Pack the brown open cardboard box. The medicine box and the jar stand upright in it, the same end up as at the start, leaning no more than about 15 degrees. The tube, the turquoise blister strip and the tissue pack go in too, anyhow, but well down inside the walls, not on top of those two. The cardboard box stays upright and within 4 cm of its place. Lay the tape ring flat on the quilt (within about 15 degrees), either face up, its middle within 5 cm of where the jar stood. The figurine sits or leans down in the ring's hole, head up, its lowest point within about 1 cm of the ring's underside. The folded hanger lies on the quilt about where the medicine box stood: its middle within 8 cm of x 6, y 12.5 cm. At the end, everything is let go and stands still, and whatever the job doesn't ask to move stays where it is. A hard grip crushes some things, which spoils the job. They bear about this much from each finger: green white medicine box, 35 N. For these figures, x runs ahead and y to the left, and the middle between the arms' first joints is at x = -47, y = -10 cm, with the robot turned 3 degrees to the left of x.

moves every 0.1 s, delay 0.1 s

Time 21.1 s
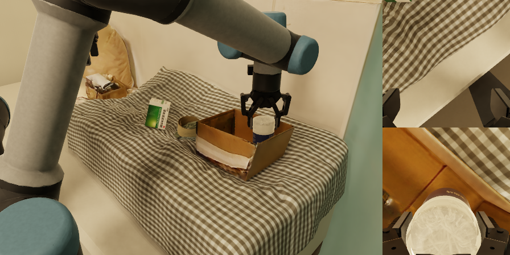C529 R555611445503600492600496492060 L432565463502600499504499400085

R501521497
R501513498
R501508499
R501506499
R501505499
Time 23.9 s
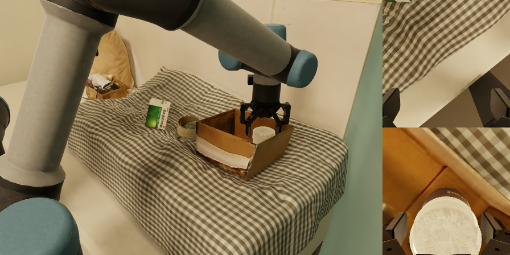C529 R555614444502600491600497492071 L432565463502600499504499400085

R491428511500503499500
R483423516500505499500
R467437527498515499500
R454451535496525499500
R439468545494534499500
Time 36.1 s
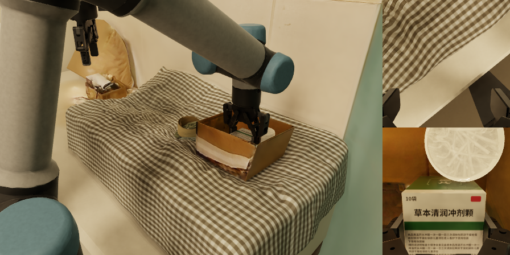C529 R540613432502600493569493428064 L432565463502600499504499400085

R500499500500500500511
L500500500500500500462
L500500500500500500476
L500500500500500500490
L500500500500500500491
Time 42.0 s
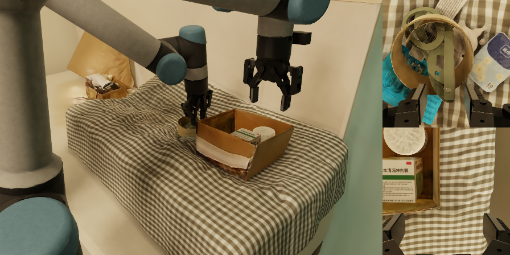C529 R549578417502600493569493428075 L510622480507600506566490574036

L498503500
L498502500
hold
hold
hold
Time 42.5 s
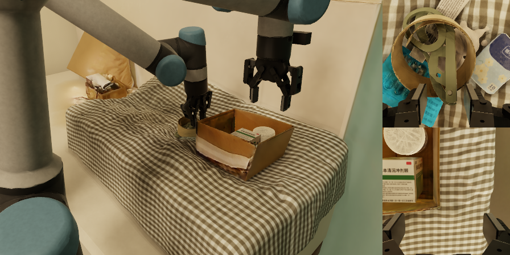C529 R549578417502600493569493428074 L509623480507600506566491575036

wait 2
L501499501500500500464
L501499501500500500464
L501499500500500500464
hold
L501499500500500500474
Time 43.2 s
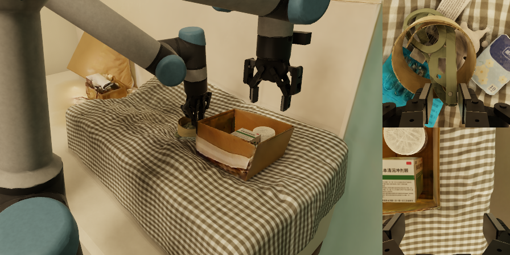C529 R549578417502600493569493428075 L509623480507600506566491575019

L501499500500500500481
L501500500500500500481
L500500500500500500481
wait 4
L504497498
L509493495
L513490493
L517487492
L519483491
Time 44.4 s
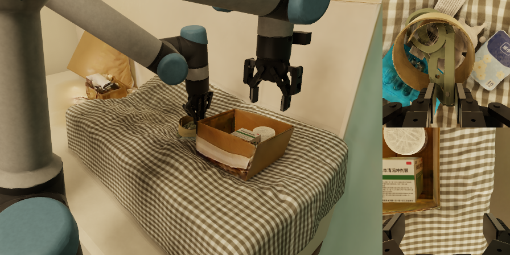C529 R549578417502600493569493428075 L511621479507600506566491575018

L519480491
L518475491
L516471491
L513464492
L511457492
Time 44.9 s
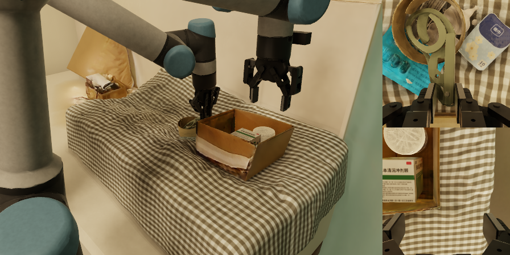C529 R549578417502600493569493428075 L516616477507600506566491575018

L508455494
L506455495
L504465496
L503475498
L502484498500500499487
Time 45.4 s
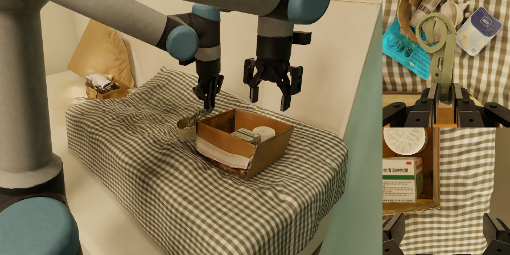C529 R549578417502600493569493428075 L518604475506600506566491575013

L502489499500500499487
L501492499500500499487
L501494499
L501495499
L501497499
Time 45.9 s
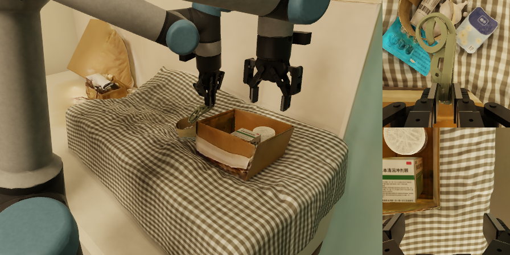C529 R549578417502600493569493428075 L518602475507600506566491575013

hold
hold
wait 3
L493501502501505501490
L487501503501511503490
L474501506501523506490
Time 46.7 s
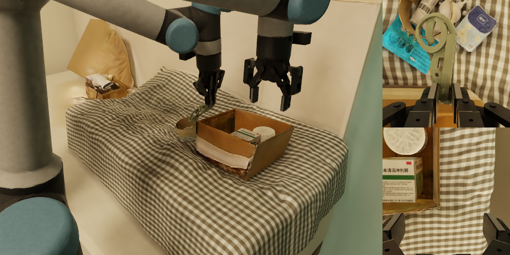C529 R549578417502600493569493428075 L518602475507600506567491573013

L462502509501533508490
L450502511501543511490
L442502513502550513490
L437502514502554514490
L435502515502557514490
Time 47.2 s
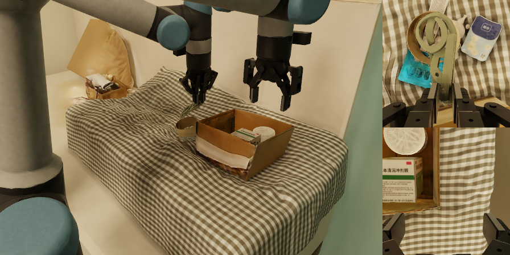C529 R549578417502600493569493428075 L508602477501600506589496546013

L434504514502558515490
L434506512502558515490
L435510510502558515490
L437512507502558515490
L438515505502558515490
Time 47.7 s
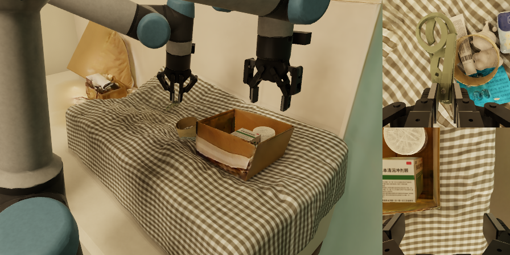C529 R549578417502600493569493428075 L487603481491599512598511482013

L440517503502558515490
L444519502502557515490
L448520501502555514490
L459529501502543511490
L468537501501531508490
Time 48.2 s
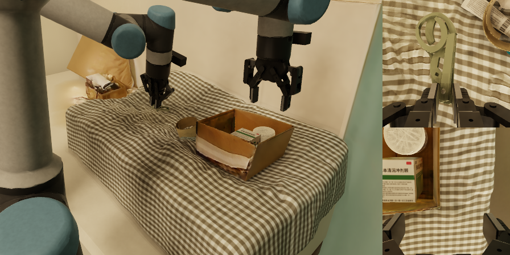C529 R549578417502600493569493428075 L470608481486597521569525432013

L479541501501519505490
L487541500500510503490
L492537500500505502490
L495533500
L496524500
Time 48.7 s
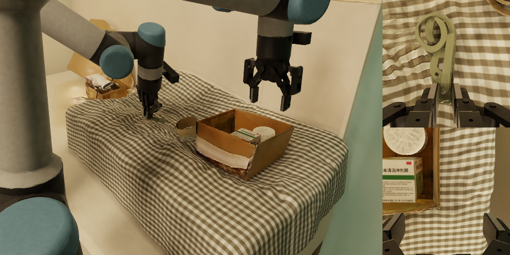C529 R549578417502600493569493428075 L466618482486596524557527422013

L497517500
L497511500500500501488
L497508500500500501488
L497506500500500501488
L497505500
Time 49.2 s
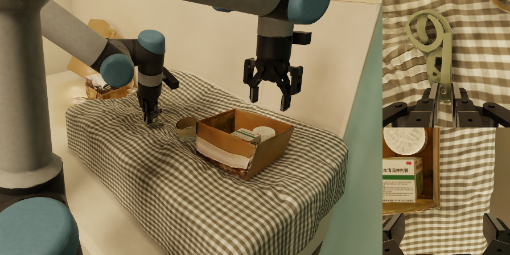C529 R549578417502600493569493428075 L466622482486596524556527422011

L497504500
L498503500
L499501500
L499500500
hold
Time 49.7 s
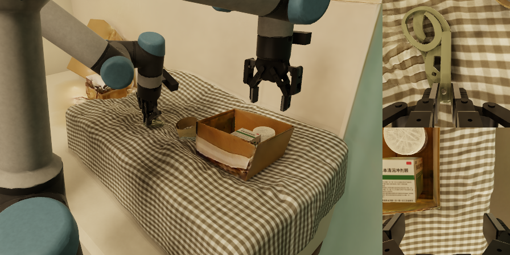C529 R549578417502600493569493428075 L465623482485596524556528422011

hold
L500499500500500500521
L500499500500500500521
L500499500500500500521
L501499500500500500521
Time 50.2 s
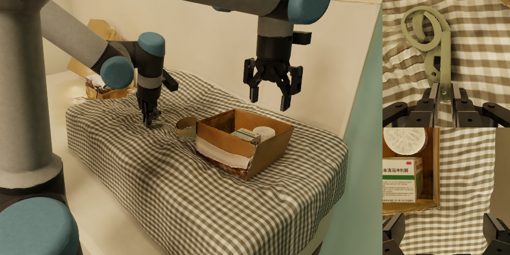C529 R549578417502600493569493428075 L465623482485596524556528422017

L501499500500500500515
hold
L502499501
L502499501
hold
hold
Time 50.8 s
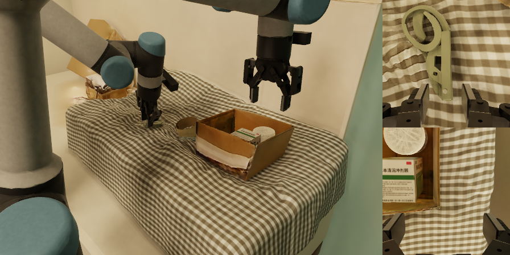C529 R549578417502600493569493428074 L465623482485596524556528422032

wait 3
L501492498
L502483495
L509469492500502500500
L516457489500504499500
L527455490499517495500
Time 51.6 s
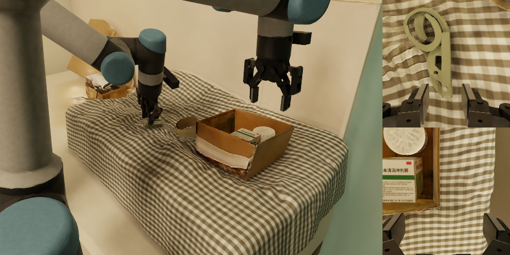C529 R549578417502600493569493428074 L466618481485596524555528422032

L536456491498529492500
L545464496497540489500
L551471500497548488500
L555481513496552486500
L557489525497554486500
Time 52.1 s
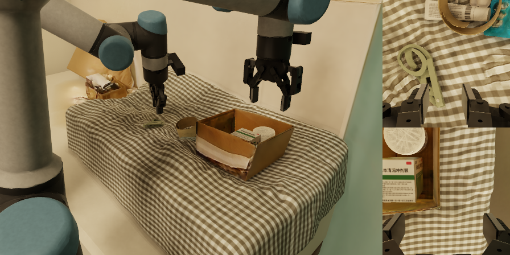C529 R549578417502600493569493428074 L479608479502597523527522406032

L554497535497551486500
L550503541497549487500
L540505538498540489500
L532506533498532491500
L521504522499521494500
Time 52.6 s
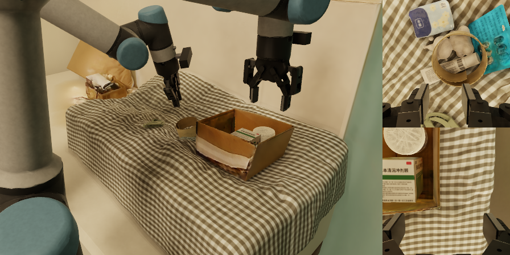C529 R549578417502600493569493428074 L492607489523596514484518403032

L512503514499513497500
L506502507500507498500
L503501503500503499500
L501501501
hold
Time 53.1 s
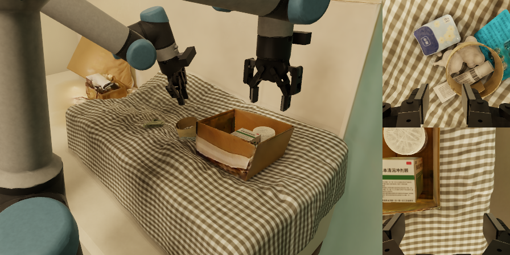C529 R549578417502600493569493428074 L496608493528595509471518406032

hold
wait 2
L503509501498500502500
L507518502496501503500
L511531503495501504500
L514540504495502504500
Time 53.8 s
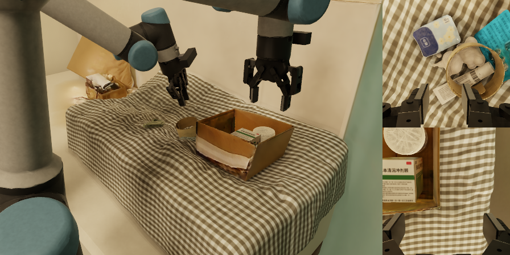C529 R549578417502600493569493428074 L498611493527596507470516406032

L514543503496501503500
L513543503497501502500
L511537502
L510532502
L507522501
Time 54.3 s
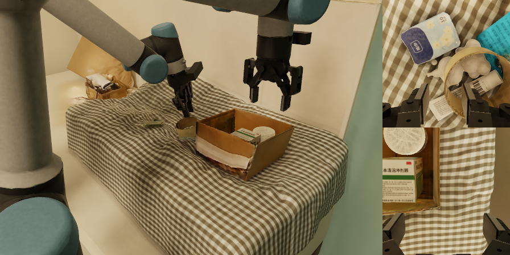C529 R549578417502600493569493428074 L501623494525597504469512406032

L505514501
L503507501
L502503500
hold
hold
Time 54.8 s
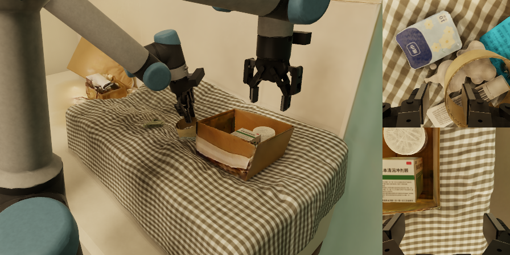C529 R549578417502600493569493428074 L502627495525597503469511406032

hold
hold
L500499500500500500468
L500499500500500500468
L500500500500500500468
hold
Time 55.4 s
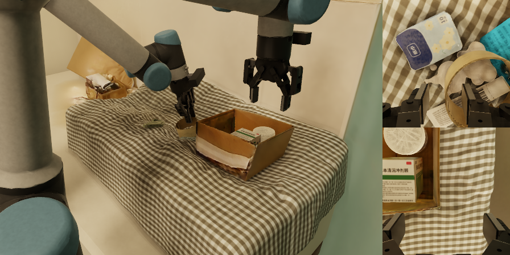C529 R549578417502600493569493428074 L503627495525597503469511406022

L499500500500500500478
L499500500500500500493
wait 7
L499490501
L498481502
L494469510500500502496
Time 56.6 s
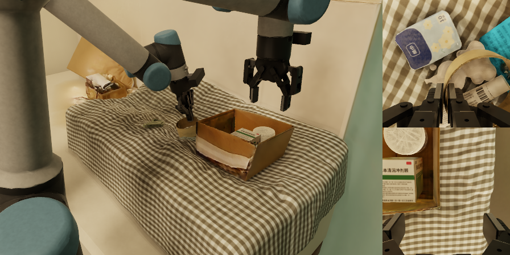C529 R549578417502600493569493428074 L502626494525597503469511406004

L490459519500500503496
L484464533500500509496
L478472546501500515496
L472484560501500521496
L467493570501500526496
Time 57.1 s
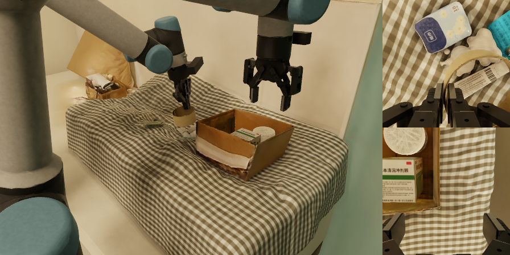C529 R549578417502600493569493428074 L499617501518598503468509406004

L467502570501500527496
L468508567500501526496
L473521553500501520496
L479532541500501513496
L485537527500500508496
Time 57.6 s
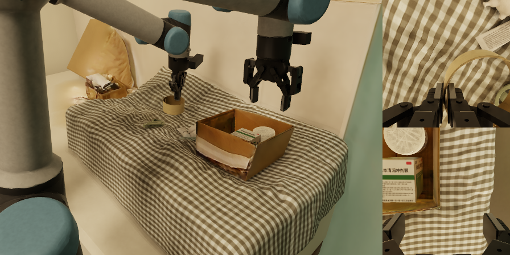C529 R549578417502600493569493428074 L489618520493600504466502406004

L490538518500500504496
L495534511
L497530506
L499522503
L499516502
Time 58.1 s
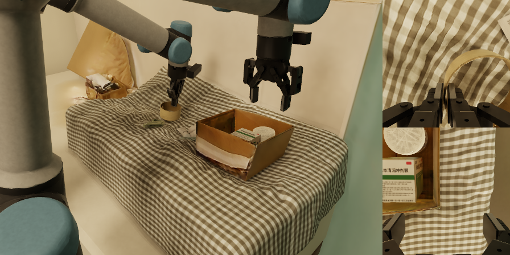C529 R549578417502600493569493428074 L486628526489599504466500406004

L499510501
L499507501
L499505501
L499504501
L499504501
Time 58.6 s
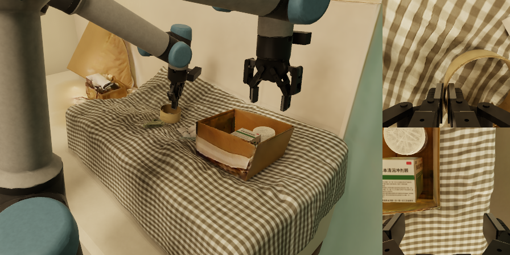C529 R549578417502600493569493428074 L486630526488599504466500406004

L500503500
hold
hold
hold
hold
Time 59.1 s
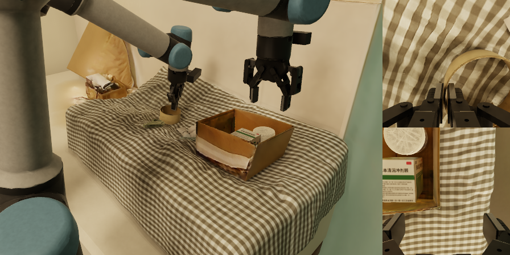C529 R549578417502600493569493428074 L486631526488599504466500406004

hold
R500500500500500500511 L500499500500500500518
R500500500500500500511 L500499500500500500518
R500500500500500500511 L500499500500500500518
R500500500500500500511 L500499500500500500518
L500499500500500500510
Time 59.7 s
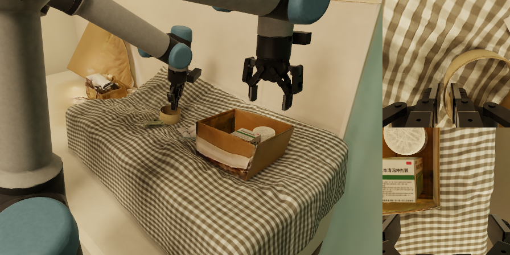C529 R549578417502600493569493428085 L486631526488599504466500406022

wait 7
L502489500
L503478499
R496504509500502499500 L496461499499500496500
R492507518501504499500 L489447499498500493500
R484516537502508498500 L469444500495500485500
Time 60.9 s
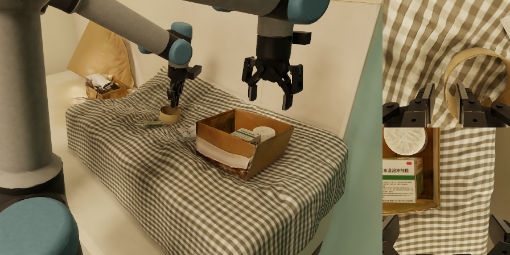C529 R549578418503600493568493427085 L486625526489599504466500406022

R477524554503512497500 L451445501492500479500
R469531569504515497500 L433448502490500472500
R464536580505518497500 L421450503488500468500
R461539587505519496500 L413451504488500465500
R459541591505520496500 L409451504488500463500
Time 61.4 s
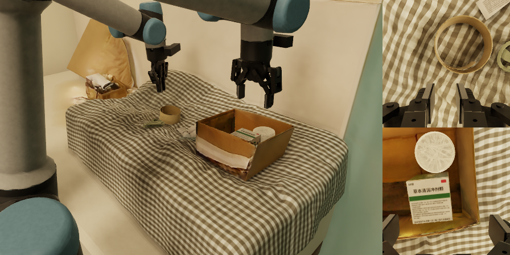C529 R542584433505600496558493419085 L472610527511599495466499406022

R459541593506520496500 L411453503488500464500
R458541594506520496500 L415455503489500465500
R458541594506520496500 L430463502491500471500
R458541594506520496500 L443470502493500477500
R459545592506520496500 L462480501495500485500
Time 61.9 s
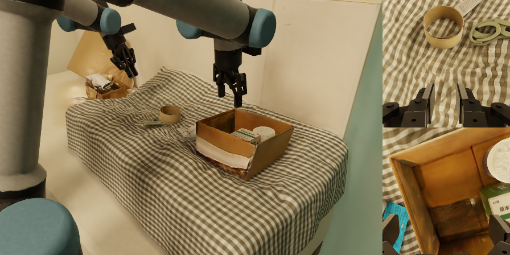C529 R529597464510600500538497408085 L445596529547587483466500406022

R460549590505520496500 L476488500497500491500
R464554582505518496500 L487494499498500495500
R467558575504517496500 L493498499
R473553559503513497500 L496500499
R479546546503510498500 L497501499
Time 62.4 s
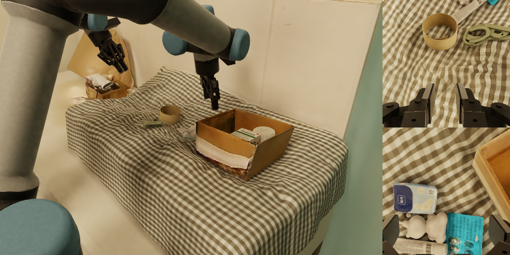C529 R518612489514599503520501402085 L439593529554582481466500406022

R486533530502506499500 L498501499
R492521518501504499500
R496513510
R498508505
R499505503
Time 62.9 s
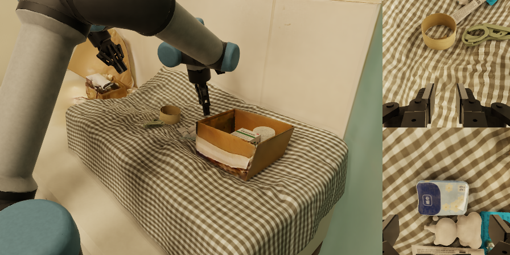C529 R515619496516599504514502401085 L439593529554582480466500406022

R499504502
R500503501
hold
hold
hold
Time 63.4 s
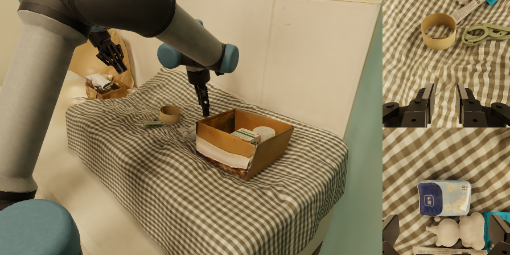C529 R515620496516599504514502401085 L439593529554582480466500406022

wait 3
R503508500
R505517501
R508529501
R510539501
R510543501
R509543501
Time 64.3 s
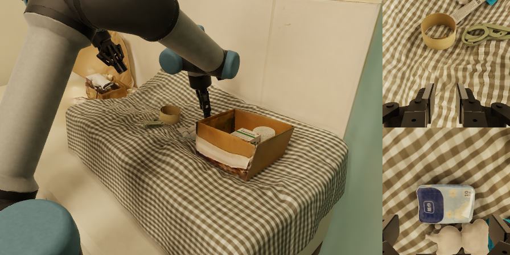C529 R517627497516599504514502401085 L439593529554582480466500406022

R507538500
R505534500
R503524499
R502517498
R501510498
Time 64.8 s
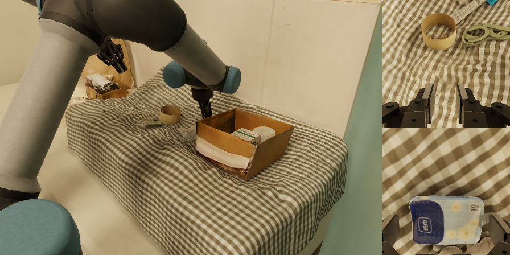C529 R518636497516599504514502401085 L439593529554582480466500406022

R501506498
R500504498
R500503498
R500503498
R500502499
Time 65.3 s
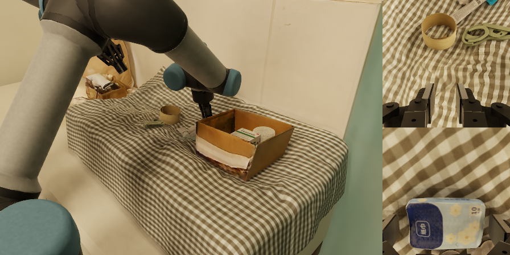C529 R519637497516599504514502401085 L439593529554582480466500406022

hold
hold
hold
hold
R500499500501500500460
R500499500501500500460
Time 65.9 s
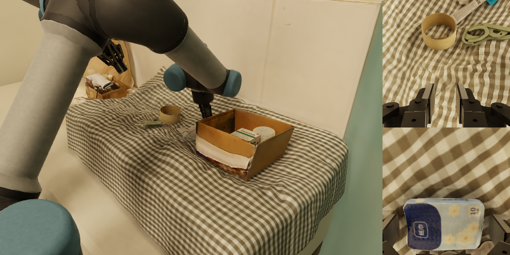C529 R519638497516599504514502401085 L439593529554582480466500406022

R500499500501500500460
hold
R500498500500500500460
R500498500500500500460
R500498500500500500460
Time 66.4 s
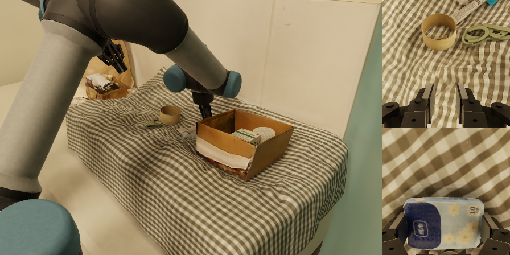C529 R519638497516599505514502401066 L439593529554582480466500406022

R500498500500500500460
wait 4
R501490501
R501480501
R502458500
R503440498
R503428491501513500490
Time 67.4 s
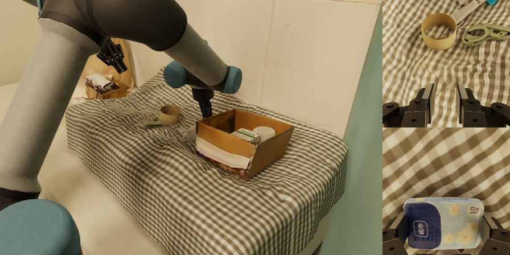C529 R519632497515599504514502401066 L439593529554582480466500406022

R502422484501526501490
R501423475501540502490
R501426467501549503490
R505435457500555504490
R510443449500558504490
